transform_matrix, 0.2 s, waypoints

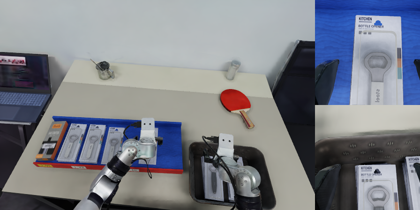R 349 -249 117, 68 -5 -73, -6 -100 1, 77. L 386 16 100, 63 4 -77, 6 -100 0, 79. Camera 23 -37 774, 63 4 -78, 9 -100 3
right matrix: 0.734 -0.062 0.676 0.349 -0.036 -0.998 -0.053 -0.249 0.678 0.014 -0.735 0.117; gripper: 0.077
left matrix: 0.773 0.056 0.632 0.386 0.044 -0.998 0.035 0.016 0.633 0.000 -0.774 0.100; gripper: 0.079

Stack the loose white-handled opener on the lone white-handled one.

right matrix: 0.718 -0.079 0.692 0.326 -0.053 -0.997 -0.058 -0.308 0.694 0.005 -0.720 0.120
left matrix: 0.769 0.054 0.636 0.386 0.037 -0.999 0.040 0.013 0.638 -0.007 -0.770 0.102; gripper: 0.080
